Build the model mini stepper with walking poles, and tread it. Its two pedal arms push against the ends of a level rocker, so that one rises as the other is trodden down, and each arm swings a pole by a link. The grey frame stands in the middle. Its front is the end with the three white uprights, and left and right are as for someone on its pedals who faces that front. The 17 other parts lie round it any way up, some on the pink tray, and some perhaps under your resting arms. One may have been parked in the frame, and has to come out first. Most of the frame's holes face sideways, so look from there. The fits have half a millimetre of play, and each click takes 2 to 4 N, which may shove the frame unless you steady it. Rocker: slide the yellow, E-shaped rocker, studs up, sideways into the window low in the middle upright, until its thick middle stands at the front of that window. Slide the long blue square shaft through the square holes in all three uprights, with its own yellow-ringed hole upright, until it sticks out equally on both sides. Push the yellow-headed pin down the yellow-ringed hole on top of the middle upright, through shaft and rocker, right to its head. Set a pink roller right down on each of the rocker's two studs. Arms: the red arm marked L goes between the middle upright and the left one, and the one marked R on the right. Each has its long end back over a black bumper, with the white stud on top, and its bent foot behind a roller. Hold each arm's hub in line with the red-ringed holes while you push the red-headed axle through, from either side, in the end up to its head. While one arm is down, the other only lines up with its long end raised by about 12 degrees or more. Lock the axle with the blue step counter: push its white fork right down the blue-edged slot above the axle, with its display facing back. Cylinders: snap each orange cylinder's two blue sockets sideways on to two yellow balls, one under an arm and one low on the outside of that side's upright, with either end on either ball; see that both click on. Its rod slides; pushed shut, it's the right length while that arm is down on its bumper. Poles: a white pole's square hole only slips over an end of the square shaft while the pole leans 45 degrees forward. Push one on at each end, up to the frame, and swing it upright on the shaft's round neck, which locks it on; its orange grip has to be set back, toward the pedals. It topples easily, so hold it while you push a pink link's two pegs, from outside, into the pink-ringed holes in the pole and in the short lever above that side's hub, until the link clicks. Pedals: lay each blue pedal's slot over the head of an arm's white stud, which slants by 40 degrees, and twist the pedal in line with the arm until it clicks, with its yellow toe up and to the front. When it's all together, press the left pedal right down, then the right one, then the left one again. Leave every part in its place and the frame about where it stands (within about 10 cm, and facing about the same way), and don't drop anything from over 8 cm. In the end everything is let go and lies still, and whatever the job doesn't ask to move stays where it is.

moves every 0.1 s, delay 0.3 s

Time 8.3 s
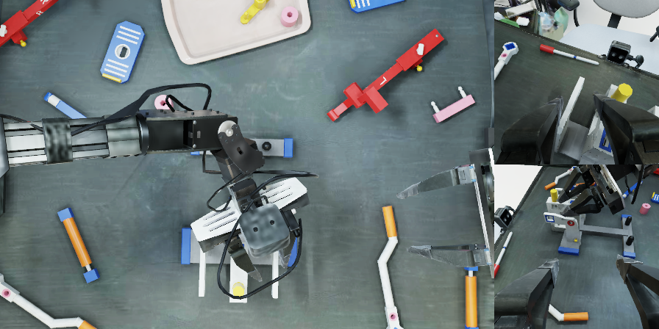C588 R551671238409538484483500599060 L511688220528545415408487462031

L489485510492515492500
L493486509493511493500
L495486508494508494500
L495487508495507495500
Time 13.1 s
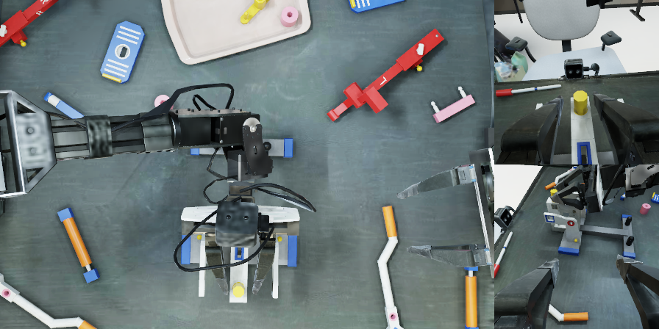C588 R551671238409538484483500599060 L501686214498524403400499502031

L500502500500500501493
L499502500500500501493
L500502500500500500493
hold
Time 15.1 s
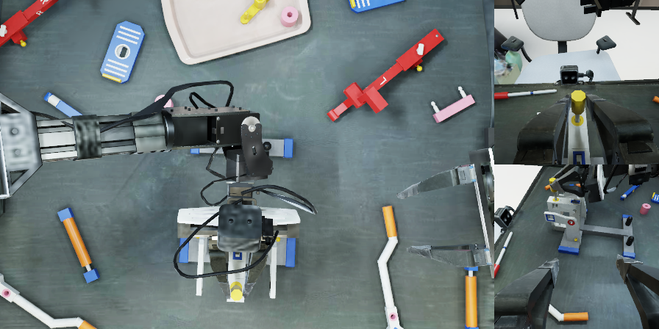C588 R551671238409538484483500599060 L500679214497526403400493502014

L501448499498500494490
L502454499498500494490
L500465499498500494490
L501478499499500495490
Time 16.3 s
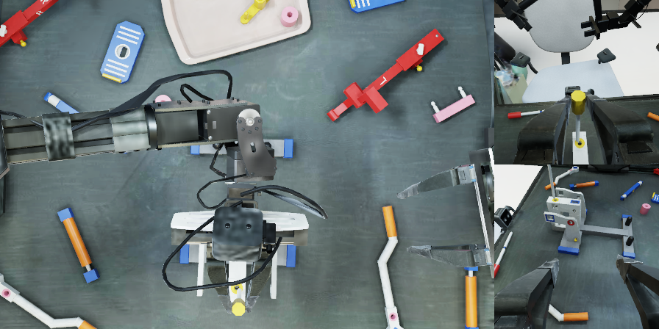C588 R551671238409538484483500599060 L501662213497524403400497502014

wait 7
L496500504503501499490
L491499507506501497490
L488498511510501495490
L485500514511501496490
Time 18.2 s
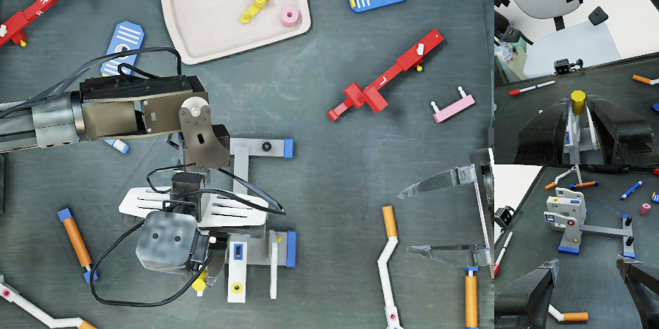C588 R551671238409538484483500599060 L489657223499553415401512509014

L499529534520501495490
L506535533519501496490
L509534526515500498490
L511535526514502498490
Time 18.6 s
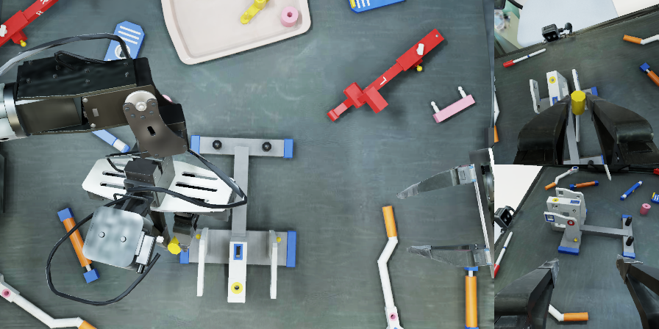C588 R551671238409538484483500599060 L483659233504573432403520516014

L513539526514503498490
L512539524513503499490
L512539525514504499490
L513541527515505498490
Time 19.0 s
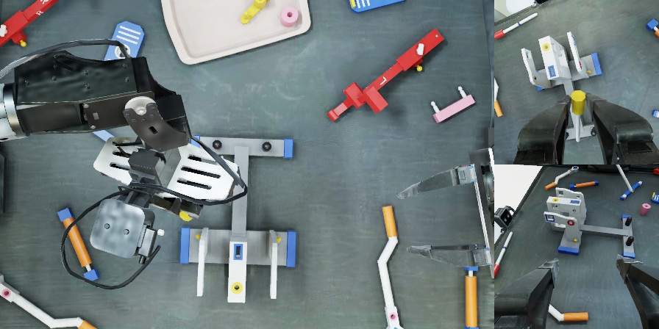C588 R551671238409538484483500599060 L486667242509584447406524522014

L510537522513505499490
L510537522514506499490
L511537525515508499490
L508532519512507500490
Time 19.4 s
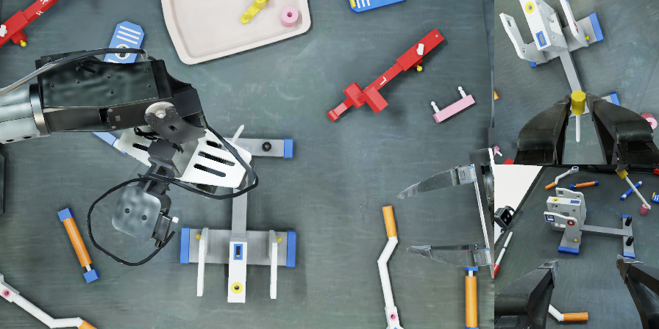C588 R551671238409538484483500599060 L491677251512591461409526532014

L509532521513508499490
L511534524515510499490
L512537527517512498490
L513536527518513498490
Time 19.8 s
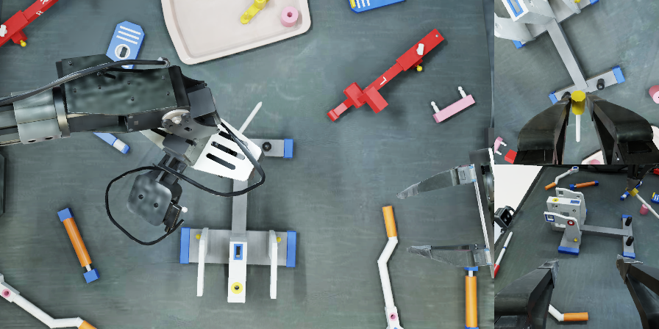C588 R551671238409538484483500599060 L495685258514596475413524543014

L512534526518514499490
L513532524518515499490
L512531522517515499490
L512530520516515499490
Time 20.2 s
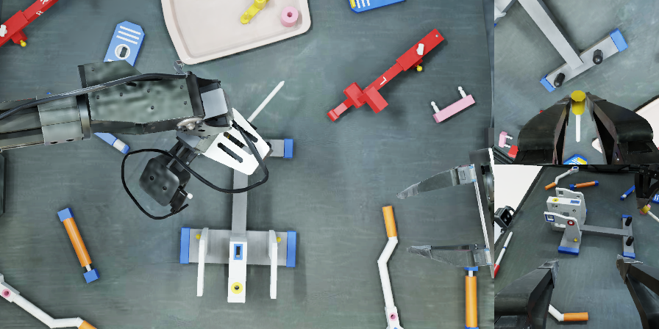C588 R551671238409538484483500599060 L500693267517598492422519560014

L510527516514514500490
L508524514512513501490
L506520510509510501490
L504519507508508501490
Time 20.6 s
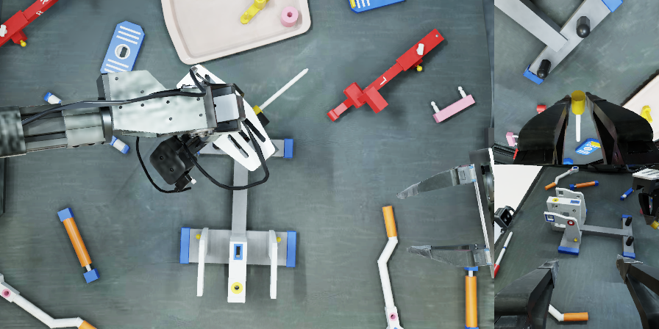C588 R551671238409538484483500599060 L505700274522597508435509575014

L502523504506506502490
L500528502504505502490
L498530501502503503490
L497529501502502503490
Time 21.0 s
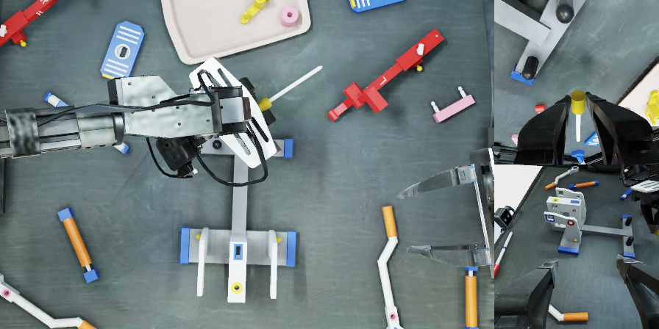C588 R551671238409538484483500599060 L508703278525596515443502582014

L496525500501501503490
L496523501
L495520500
L495519501
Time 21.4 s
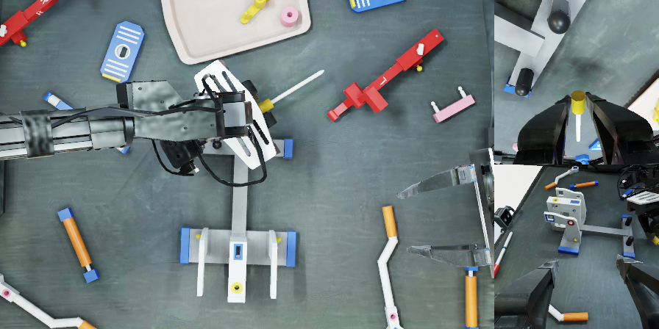C588 R551671238409538484483500599060 L508709278526595517446500584014

L496519501
L495521501
L495519501
L495516500
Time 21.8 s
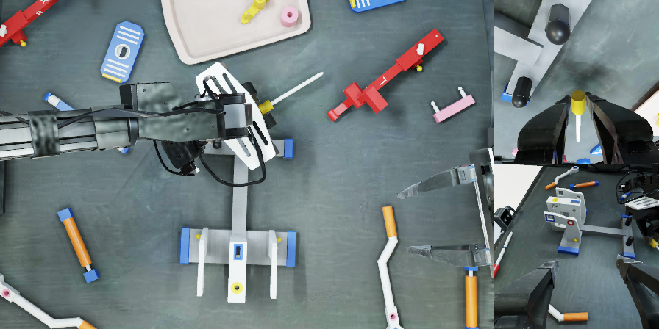C588 R551671238409538484483500599060 L509712278526595516446500584014

L495513500
L495512501
L495513500
L495512500
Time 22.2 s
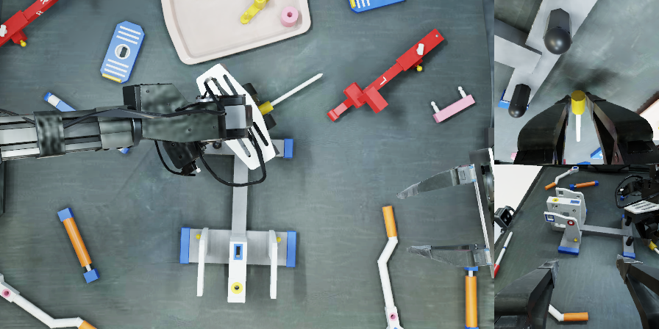C588 R551671238409538484483500599060 L509714278526595516446500584014

L495512501
L496509500
L498505500
L498504500
L498504500
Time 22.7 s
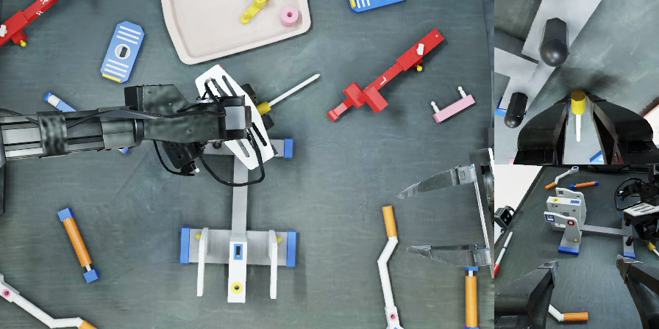C588 R551671238409538484483500599060 L508716278524596517446499584014

L498504500
L498504500
L498504500
L498504500
L498505500
L498504499
L498504500
L499502500
L499500500
L500500500500500500514
L500500500500500500509
L500500500500500500506
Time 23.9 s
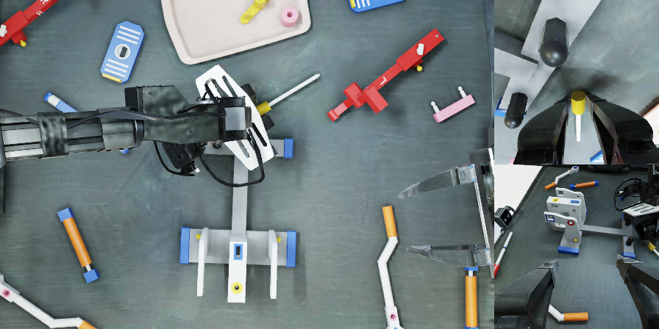C588 R551671238409538484483500599060 L508716278524595517446499584014

hold
hold
hold
L497488498
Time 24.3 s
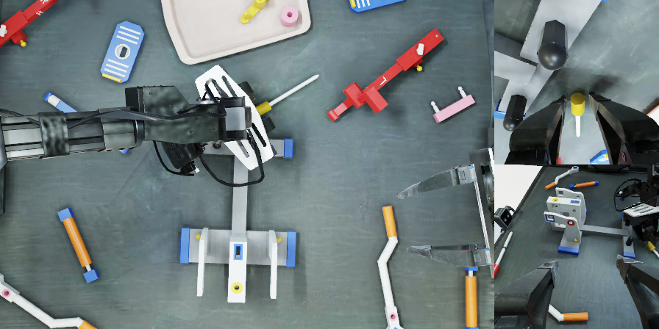C588 R551671238409538484483500599060 L508716278524596517446498584022

L494478497
L494471496
L497467496
L499471502501500497511
L502475507501499497511
L503475517502497496507
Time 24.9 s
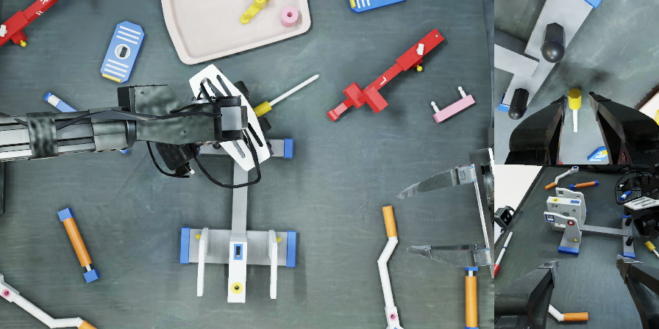C588 R551671238409538484483500599060 L505712277522596517445498584022

L506472526503495495500
L508470537503493492500
L507471543504492492500
L506474540504493492500
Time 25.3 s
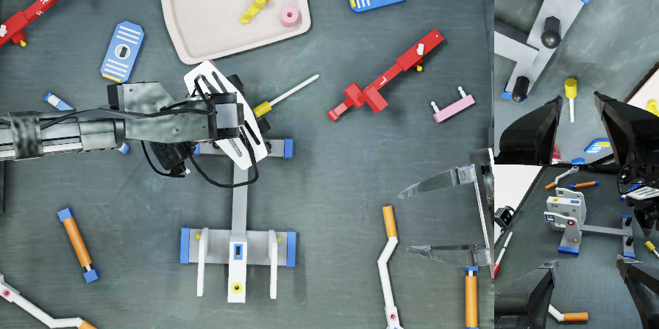C588 R551671238409538484483500599060 L505707279522596518444498583033

L506479542504492492500
L505484544504492492500
L505487546505491492500
L504490533504494494500
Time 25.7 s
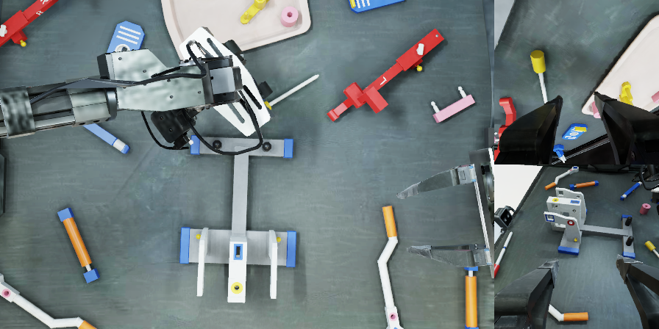C588 R551671238409538484483500599060 L505702291525594523437498578033

L503495528503495495500
L503496526503496495500
L502497528503495495500
L502497526503496496500
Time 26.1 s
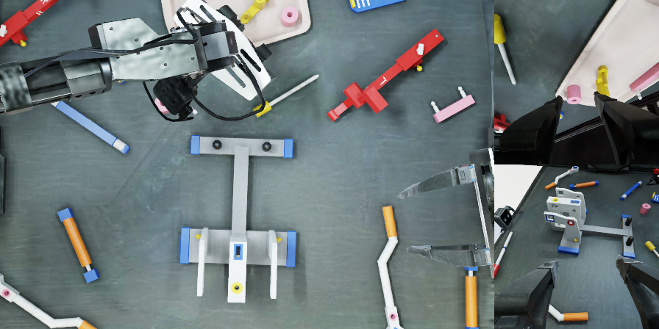C588 R551671238409538484483500599060 L505700303529591529431499572033

L502496520502497496500
L503494517502498496500
L502494516502498497500
L501495516502497497500
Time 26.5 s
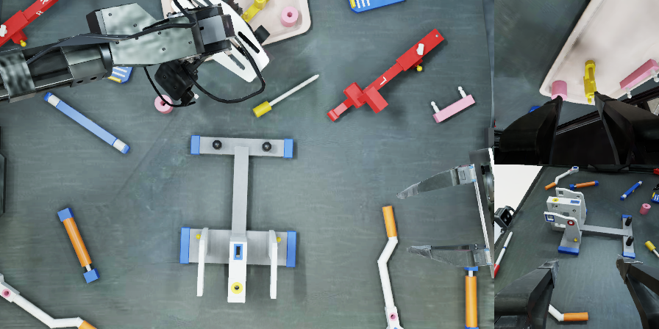C588 R551671238409538484483500599060 L504702310530590532427500569033

L501495515502497497500
L502495514502498497500
L502495514502498497500
L502494512502498497500
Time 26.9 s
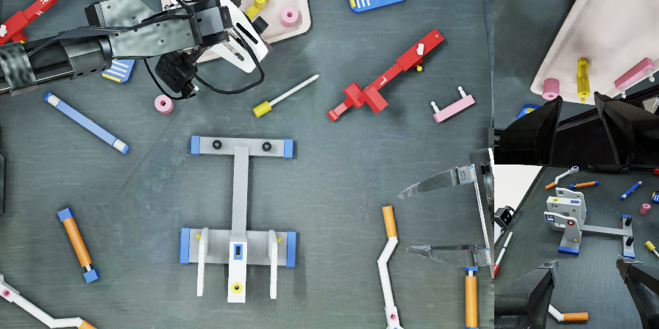C588 R551671238409538484483500599060 L504702313530589533426500567033

L503493510501499498500
L503494507
L502494507
L503492507
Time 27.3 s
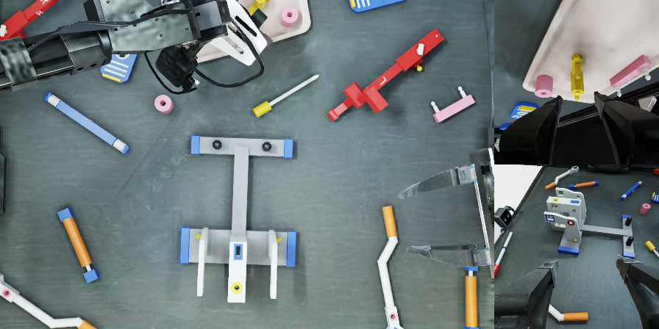C588 R551671238409538484483500599060 L504703316531589535425500566033

L503493506
L503494505
L502496502
L501498501
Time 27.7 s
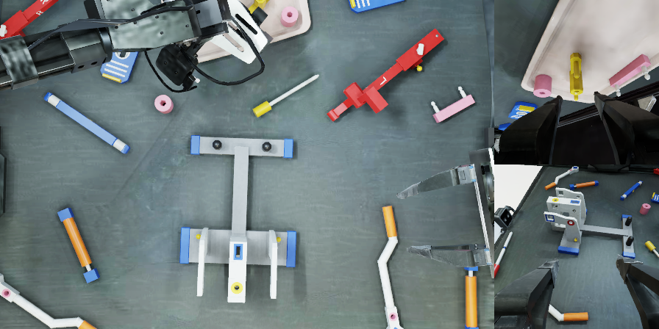C588 R551671238409538484483500599060 L504703317531589535425501566033

hold
hold
hold
hold
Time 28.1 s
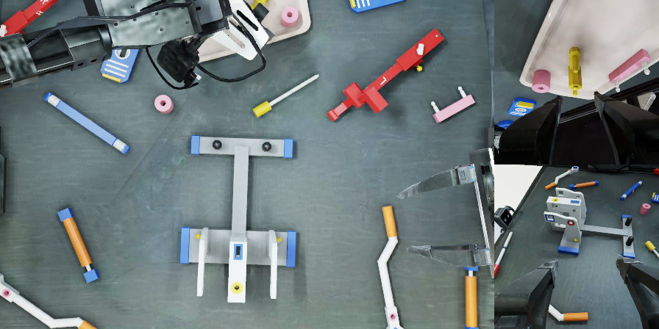C588 R551671238409538484483500599060 L504702317532588535425501566033

L499491492499496495500
L499483483497492492500
L498474472494489488500
L498471463493488486500
L496470460492487485500
L494472460491488485500
L492474461491488486500
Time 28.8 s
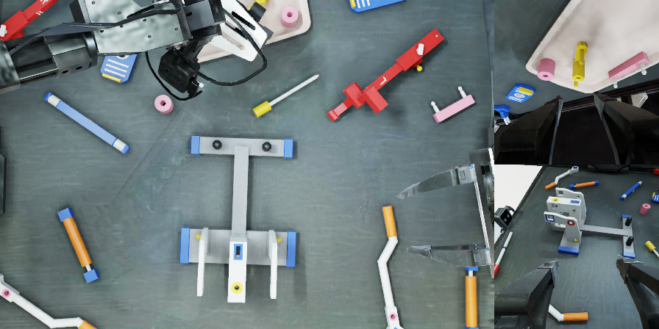C588 R551671238409538484483500599060 L504696314536586535418512555033

L491475462490488485500
L489478461489489486500
L488479462489489486500
L486482463488489487500
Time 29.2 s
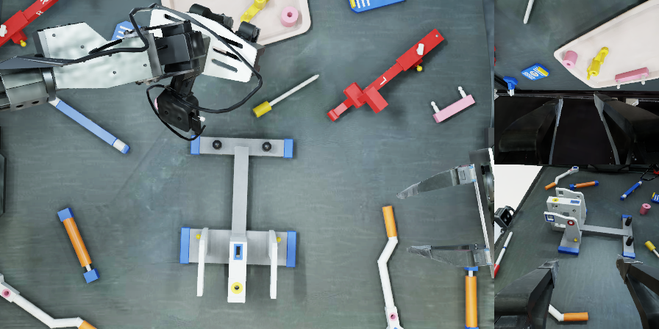C588 R551671238409538484483500599060 L502685302546582534413533538033

L485484463487490487500
L484486465486490487500
L483488465486490487500
L482489466485490488500
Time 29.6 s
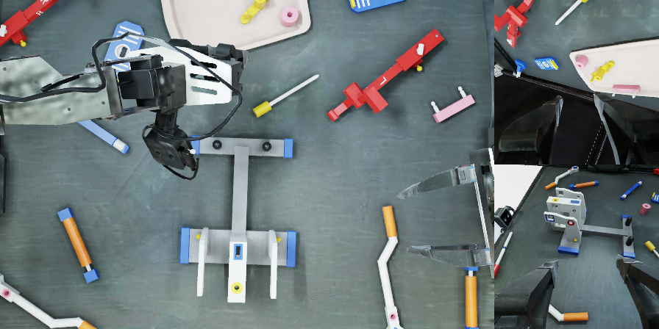C588 R551671238409538484483500599060 L498677291555577531417552518033

L482489465485491488500
L480493467484491489500
L480494468483491489500
L480497470483492490526
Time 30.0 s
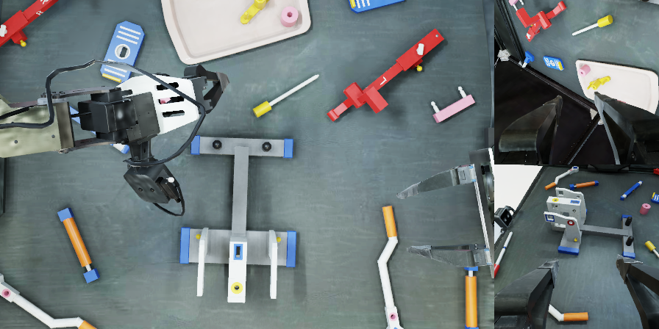C588 R551671238409538484483500599060 L492670281564572527426567496033

L479499470483492490526
L479500470482492491515
L479500471482493491500
L478503473481494492500
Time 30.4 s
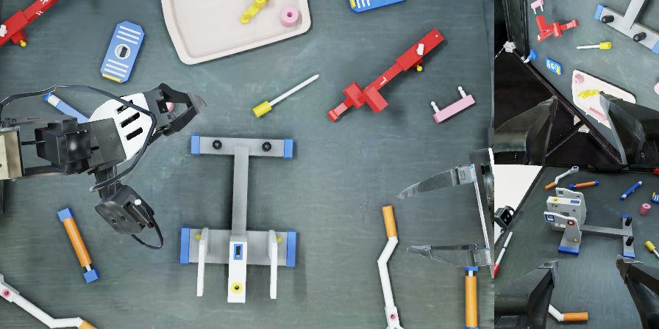C588 R551671238409538484483500599060 L485666271571567522438574473050

L478504474481494492500
L478506474480494493500
L478507474480494493500
L478509475480495494500
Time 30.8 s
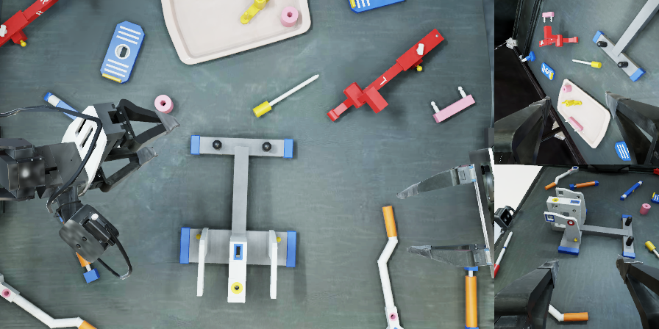C588 R551671238409538484483500599060 L477663263578561515452573451058

L479509476480496494500
L479511478480496495500
L479513478480496496500
L479514478479497497500
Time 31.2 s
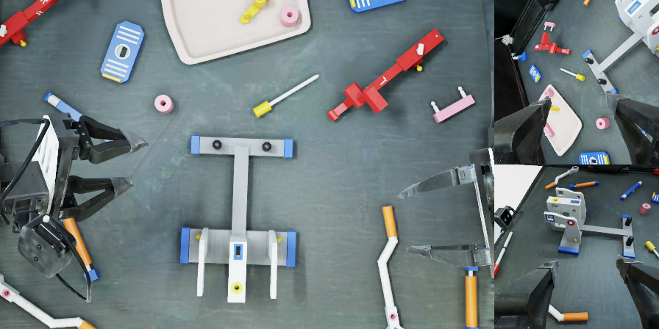C588 R551671238409538484483500599060 L469662256583555508465563430058

L480516479479497498500
L480516480479497498500
L480517481479498498500
L481517482481499499500
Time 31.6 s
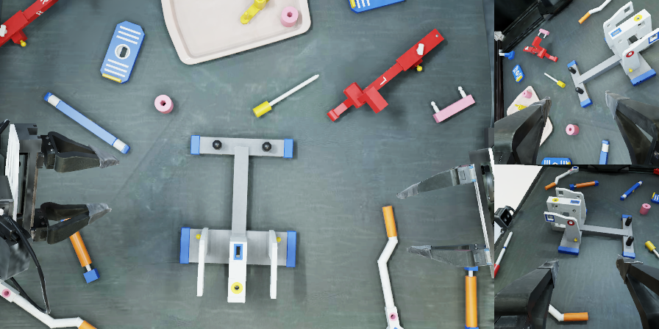C588 R551671238409538484483500599060 L462663250588548500475545414058

L484516484482499500500
L488516487486499501500
L490515489489500501500
L492513490491501501500
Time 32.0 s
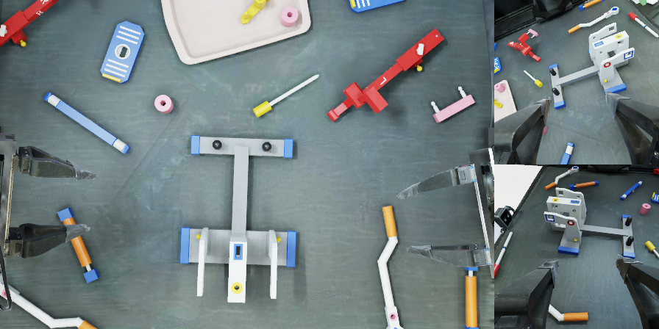C588 R551671238409538484483500599060 L455665245590542493482523404058

L493514491492501502500
L494513492493501502500
L494513492493501503500
L493513492492500503500
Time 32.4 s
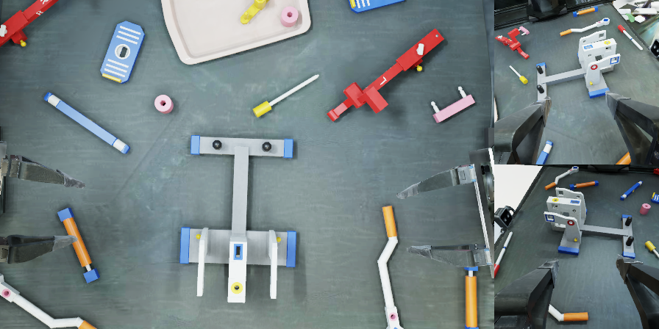C588 R551671238409538484483500599060 L451667242591539488484509402058

L494513492493500503500
L497512494497501503500
L499512496500502503500
L500510497501502503500
